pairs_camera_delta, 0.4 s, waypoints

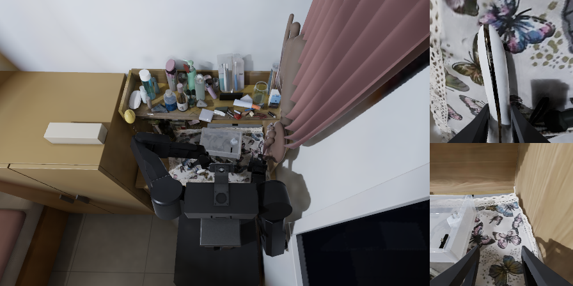R 241 81 1269, 11 -66 75, 99 11 -5, 45. L -35 151 1362, 26 59 77, -26 -72 64, 23. Camera 1303, 1 -46 -89

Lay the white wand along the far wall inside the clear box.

R: position x=+0 y=+0 z=+0 rotation rx=+0.0 ry=+0.1 rz=+0.0 grip=+1 | L: position x=+2 y=-11 z=-24 rotation rx=-0.1 ry=+0.1 rz=+0.1 grip=-13
